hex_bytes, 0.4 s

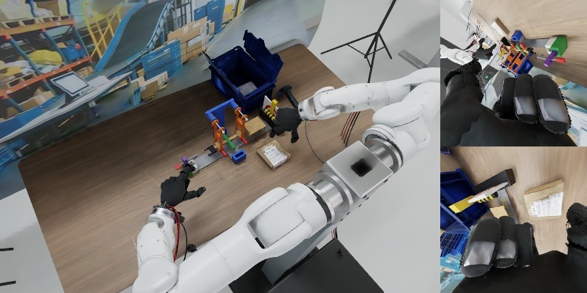R 266 1056 720, 13 98 -18, 90 -19 -38, 67, tips -39 -102 194, -31 -189 195, -19 -128 102, 4 -122 105, 16 -120 95. L -85 970 463, 84 33 44, -44 -8 90, 64, tips -37 96 196, -36 178 201, -21 118 118, -1 114 120, 10 115 110. Camera 1187, 0 85 53, 100 0 0

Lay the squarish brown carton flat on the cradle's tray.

7DC69A8F768F59FB5642D8008008008008008008008008008008008008008008008008008008008008004B4800800800800800800800800800800800800800800800
